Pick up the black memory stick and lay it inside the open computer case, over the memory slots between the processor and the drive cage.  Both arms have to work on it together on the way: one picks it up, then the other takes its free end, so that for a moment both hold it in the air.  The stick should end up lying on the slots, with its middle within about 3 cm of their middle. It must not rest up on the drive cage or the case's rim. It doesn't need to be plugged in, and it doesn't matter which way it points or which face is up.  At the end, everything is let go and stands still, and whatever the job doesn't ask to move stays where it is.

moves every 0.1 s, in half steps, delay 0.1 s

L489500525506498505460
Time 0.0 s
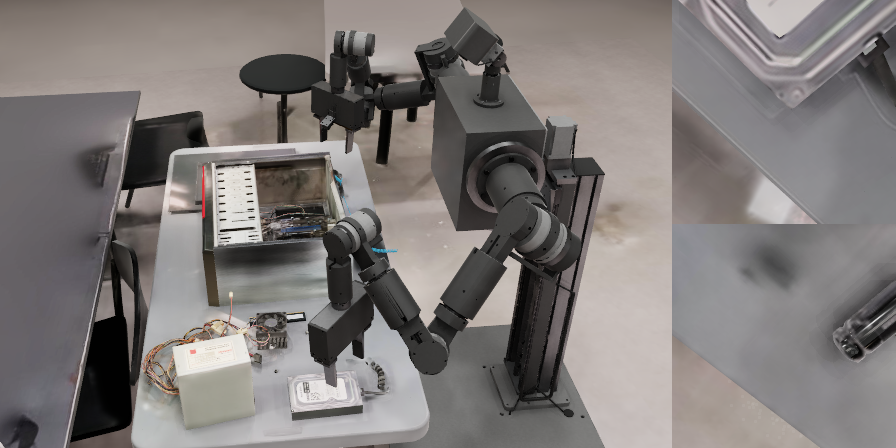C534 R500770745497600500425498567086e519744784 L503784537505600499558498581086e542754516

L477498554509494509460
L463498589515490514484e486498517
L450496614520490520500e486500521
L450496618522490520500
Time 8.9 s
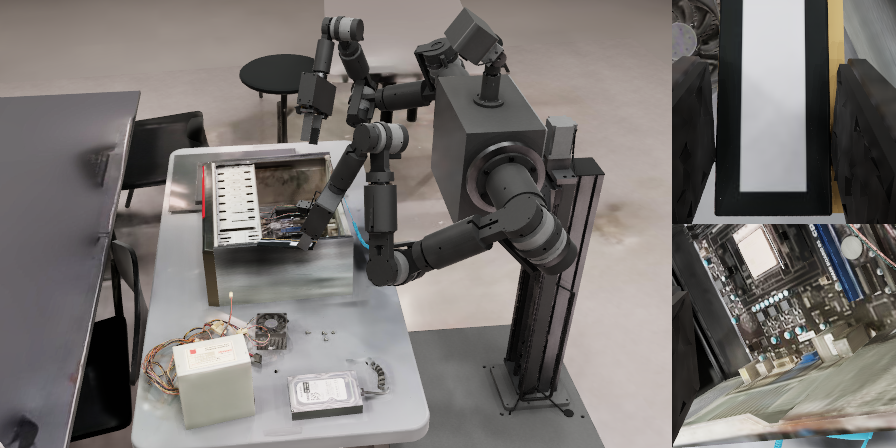C534 R482753715483580443542558570050e520747783 L482753606461591515538501592026e524743567

R505496366482556442500 L517500568496592496490
R512498364491548445500 L517502568497592494490e481454464
R513500367495542449500 L515506570489584491490e476428481
R515500371495538451500 L513508568481578488490
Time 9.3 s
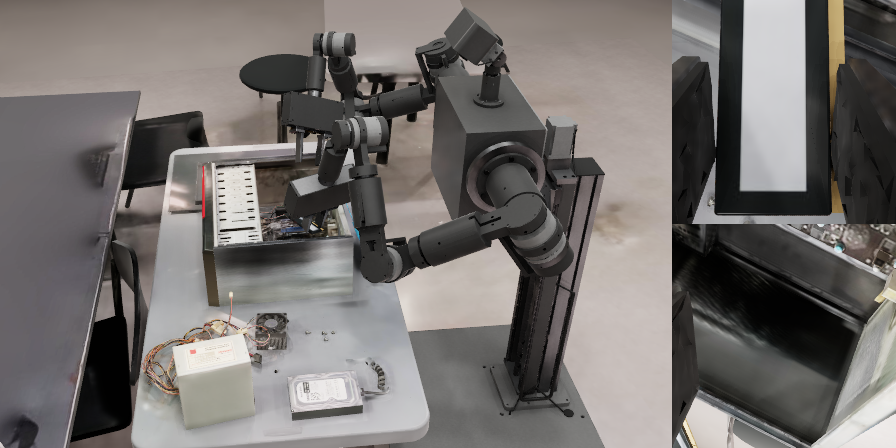C534 R483753687492579439588534533050e512747764 L486753621483593532590501544026e520734562

R514504381496532457500e483498392 L509504553483556490490
R513506391497528466500e494506395 L506504537484536494490
R513506413499520474500 L504500520492520499490e497456512
R508506437498514482500 L501498506e495478489
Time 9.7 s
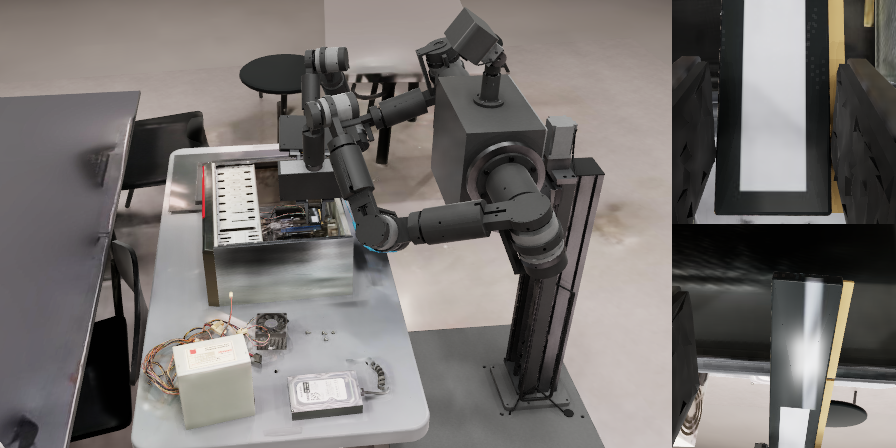C534 R485754662501578438599506509050e508746745 L487754631500597524600499506026e518721568

R505504466499506490500
R503502492
hold
hold
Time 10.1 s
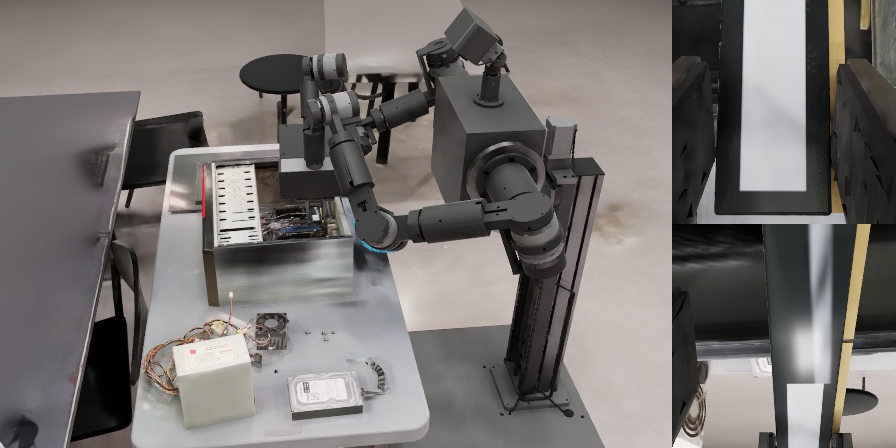C534 R486754655503577437600500505050e508746739 L488754631500597524600499505026e518718568

hold
R502518482496498502500
R504536462492496501500
R505536466
R504528476
R501514488
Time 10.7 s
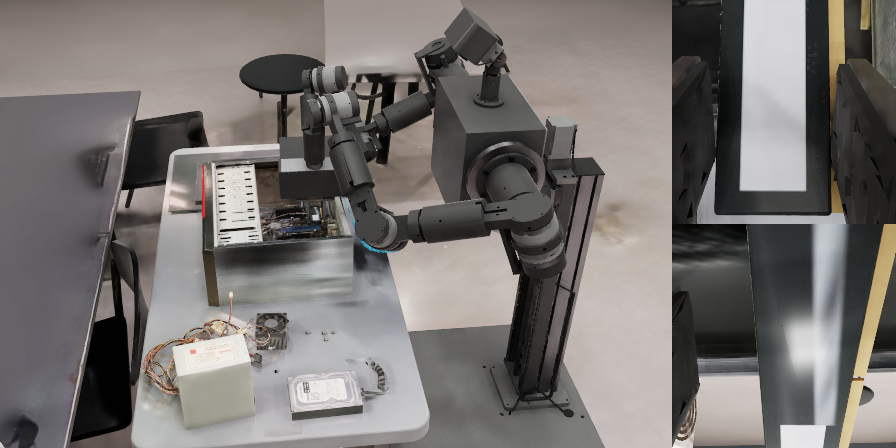C534 R486761650504576435600500507050e511750738 L488754631500597524600499505026e518718567

R500504496
hold
hold
hold
R500500500500498500465
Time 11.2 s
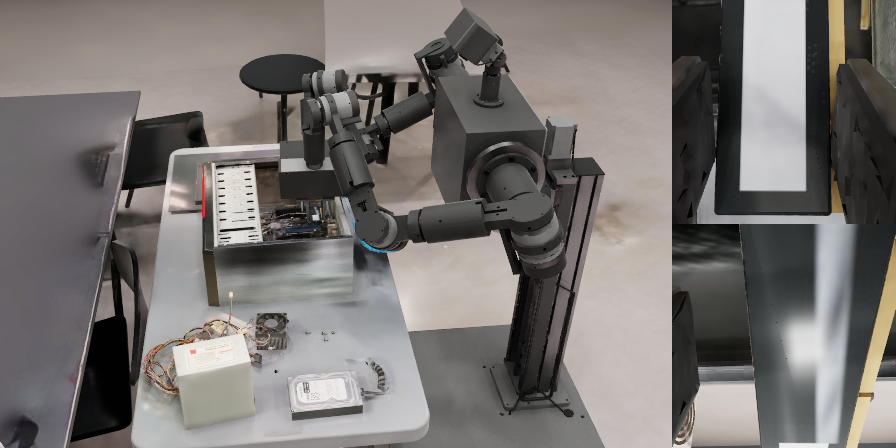C534 R487762649504576435600500507050e511751737 L488754631500597524600499505026e518718567

R500500500500498500464
R500500500500500500488
R500500500500500500489
R500500500500500500489
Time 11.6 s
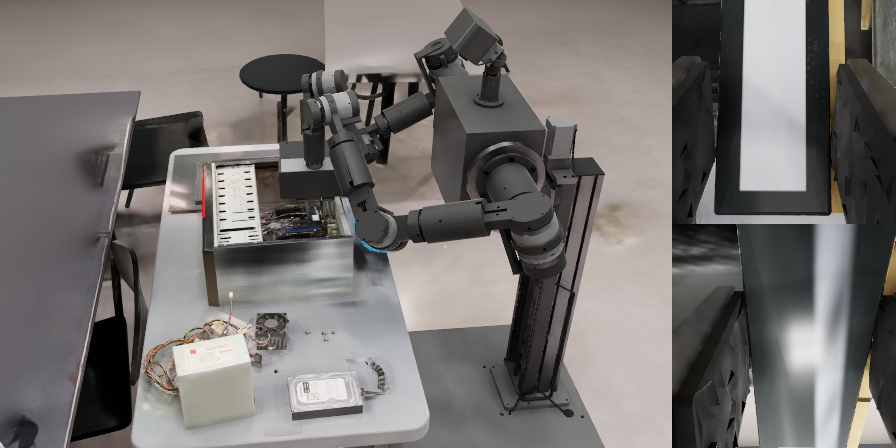C534 R487762649505576435600500507026e511751737 L487754631500597524600499506026e518718567

R500500500500500500489
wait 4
L500500500500500500525
L500500500500500500525
L500500500500498500508
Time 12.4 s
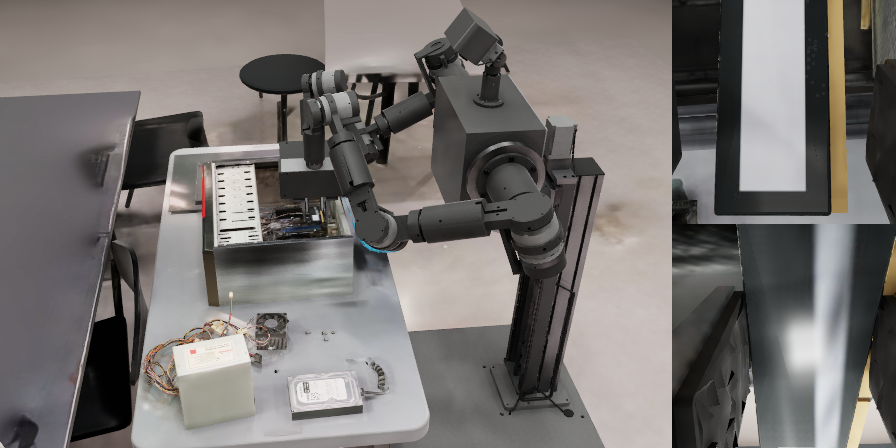C534 R487762649505576435600500507026e511751737 L487754631500597524600499505046e518718567

hold
hold
hold
R493508525510510499490 L499484486
R487514551522520498490 L501468470
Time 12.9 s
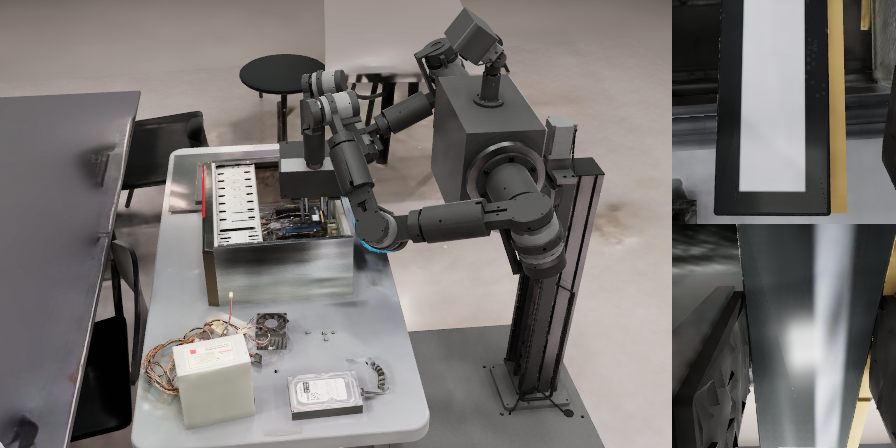C534 R487762650504576436600500506026e511750737 L487754631500597524600499506050e518719566

R478524576534532497490 L506476440508490501500
R470532596543542496490 L511490415516480504500
R462546579533552495490 L510502404518478504500
R456558556522558496490e515524491 L510506404518478504500
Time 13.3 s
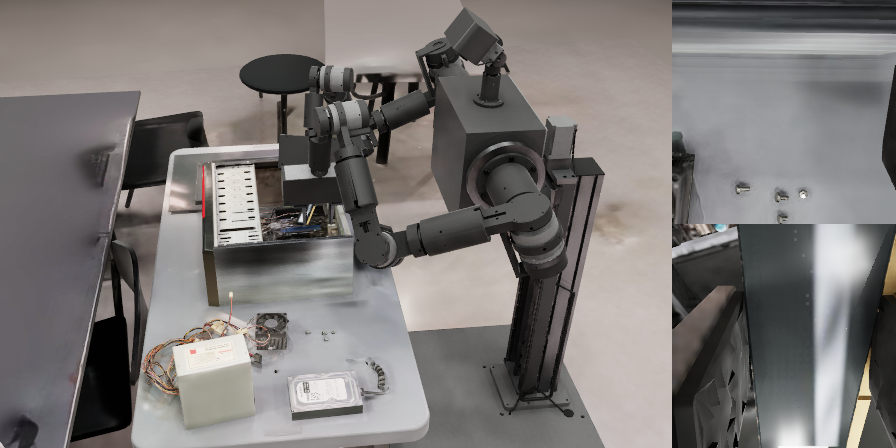C534 R481768666492590458597498478026e509748739 L489749617495595531599500515050e518724554

R457566532512556497490e523538486 L509508431512482503500
R459568510502554500490 L505506454508488503500
R463570508500548500490 L502502478504496500500
R467570509502544500490 L501502494
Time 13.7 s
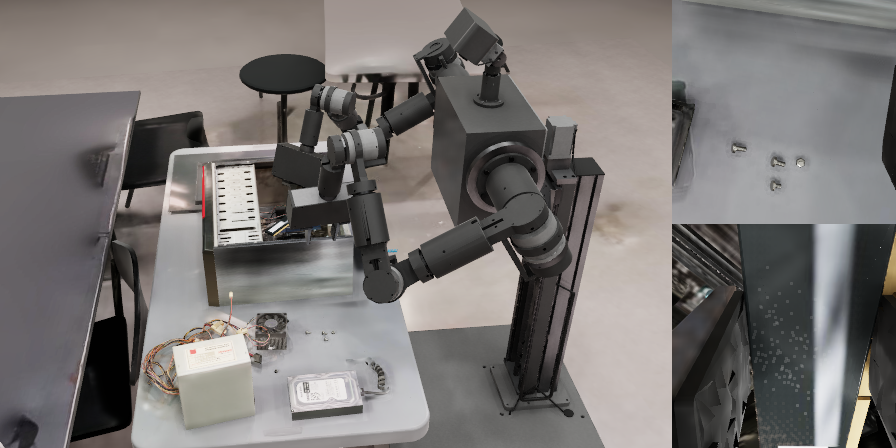C534 R472782673478593472579500438026e513754739 L490750604489592538597500526050e521733542

R473570509502536500490
R479572510500528500490
R487556507500516500490
R492540503 Le501510512
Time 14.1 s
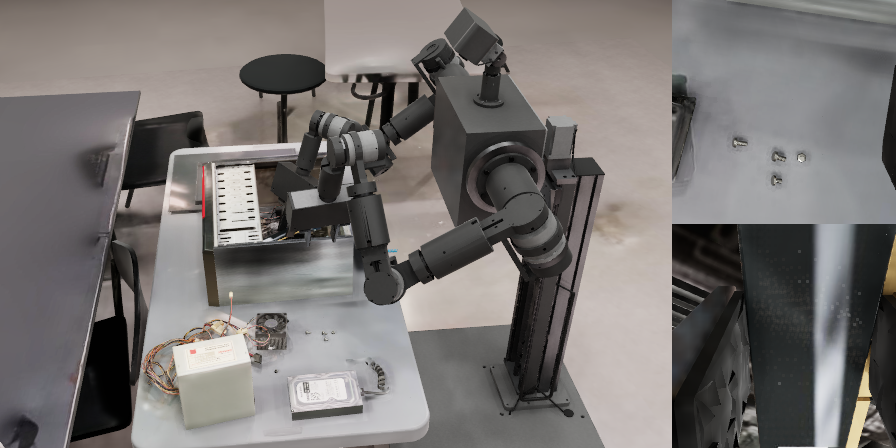C534 R466797674472593478561500421026e518761738 L490750603489592538596500526050e521734541

R496526502 Le501510512
R500516500
R500508500
hold
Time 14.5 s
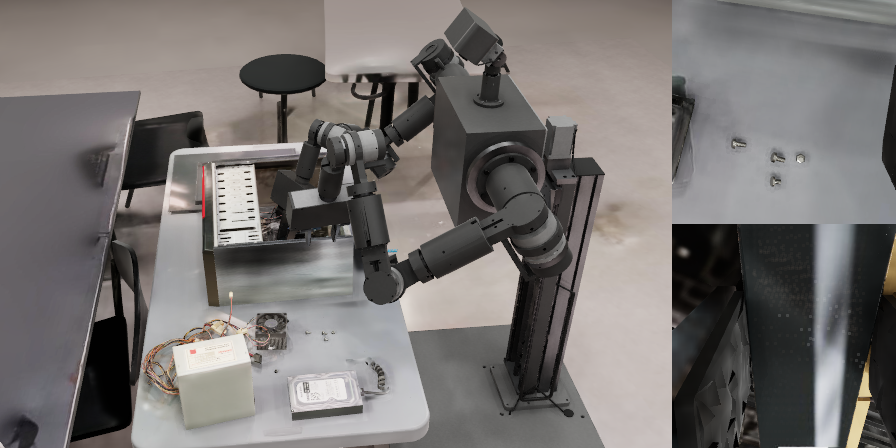C534 R466802674471593478560500420026e520763739 L490750603490592538597500526050e521734542

hold
hold
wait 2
R500500500500500500516
R500500500500502500516
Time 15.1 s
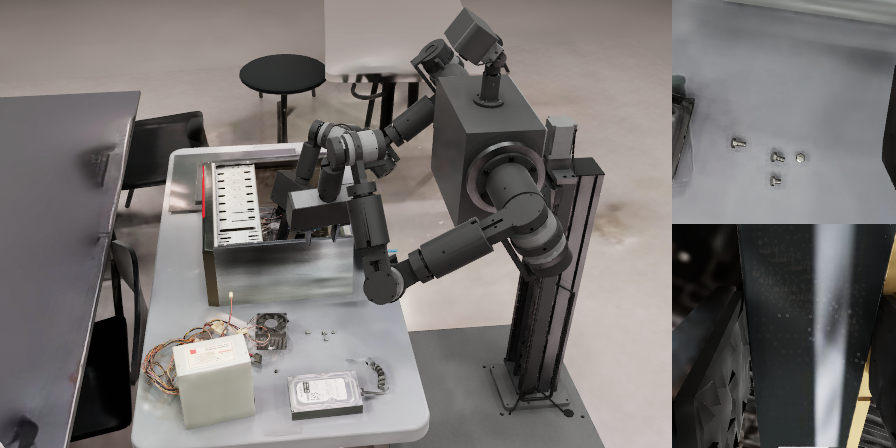C534 R466802674471593478560500420031e520763739 L490750603490592538597500526050e521735543

R500500500500502500506
hold
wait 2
R504478502
R508456503
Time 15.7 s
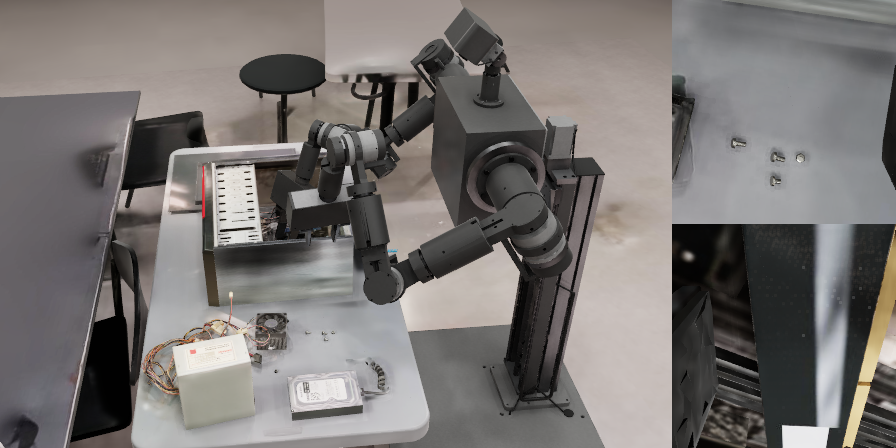C534 R466802674471593479560501420041e520763739 L490750603490592538597500526050e521735543

R515428508498494500500
R522408516498488500500
R521402528498484504500
R520402536493480507500
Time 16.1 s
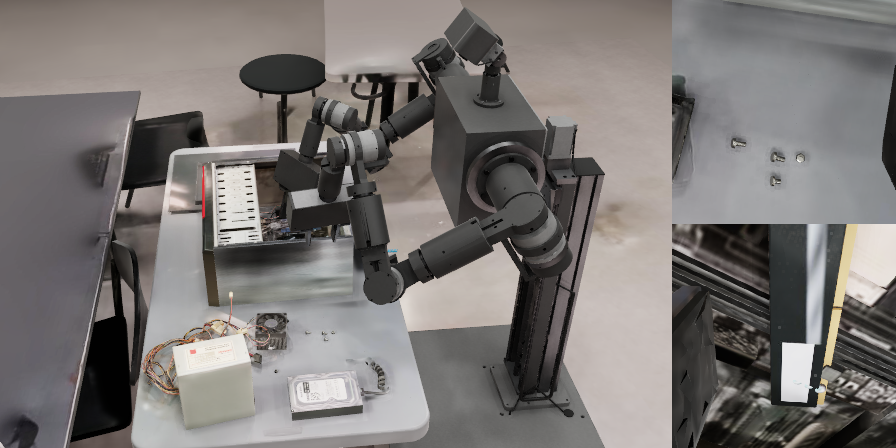C534 R469785677472593476565500424041e516758740 L490750603490592538597500526050e521735543

R518406540491480509500
R518408544491480511500
R513432533493484507500
R508456523496490504500e494492495
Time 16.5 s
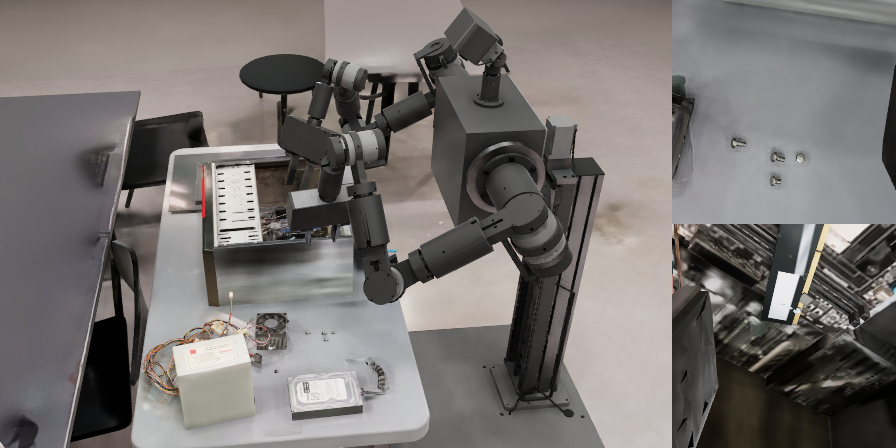C534 R474765685471589466576500434041e512753744 L490750603490592538597500526050e521735543

R503478510496496502500e499502488
R502494500
hold
hold
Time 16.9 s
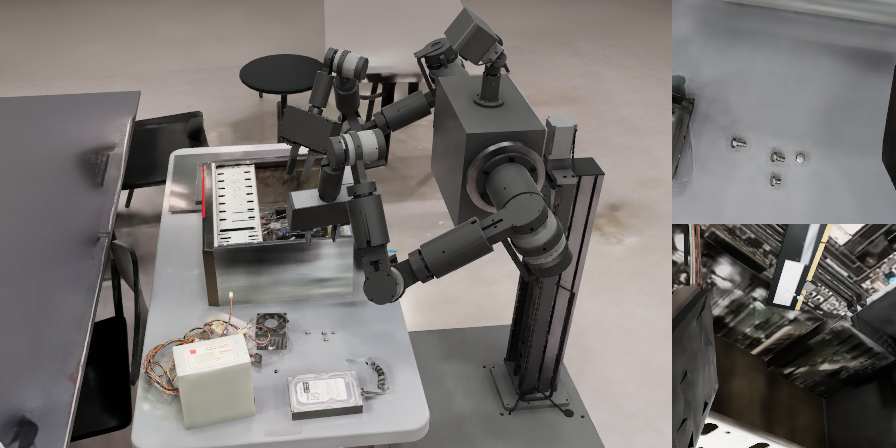C534 R474761688470589464577500436041e511752744 L490750603490592538597500526050e521735543

hold
hold
hold
hold
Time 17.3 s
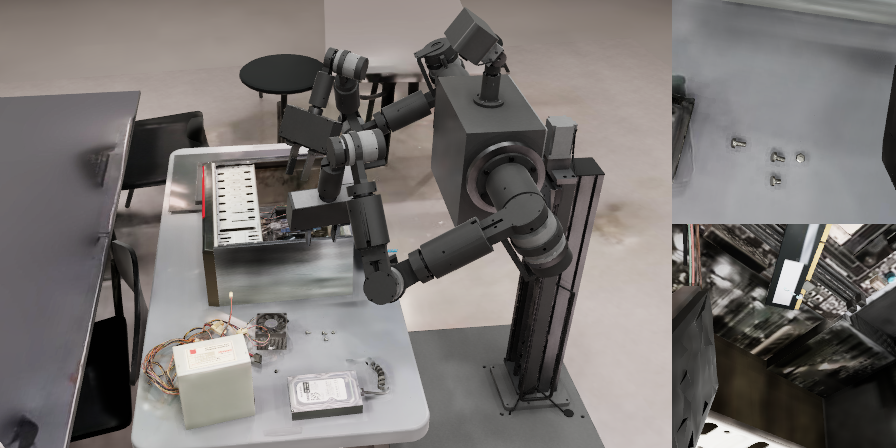C534 R474761688470588464577500436041e511752744 L490750603490592538597500526050e521735543

hold
hold
hold
hold
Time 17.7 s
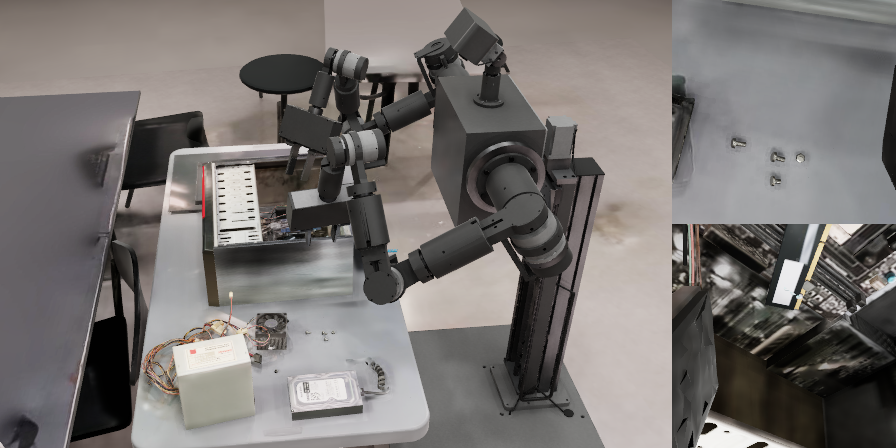C534 R474761688470588464577500436041e511752744 L490750603490592538597500526050e521735543

hold
hold
hold
hold
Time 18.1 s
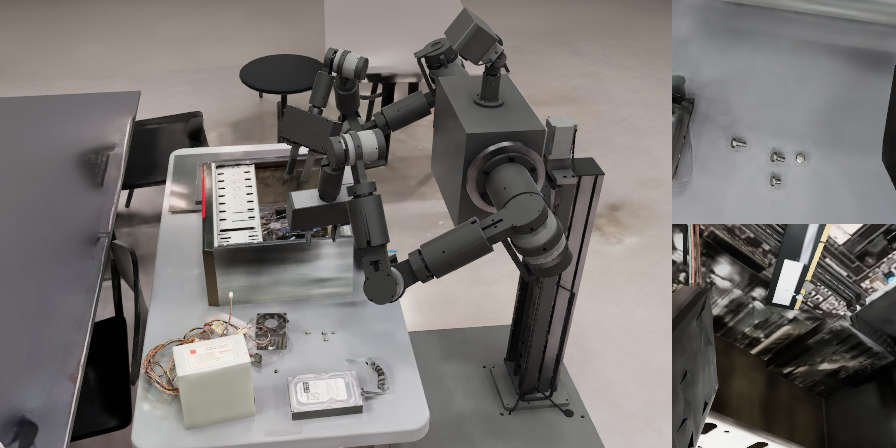C534 R474761688470588464577500436041e511752744 L490750603490592538597500526050e521735543

done
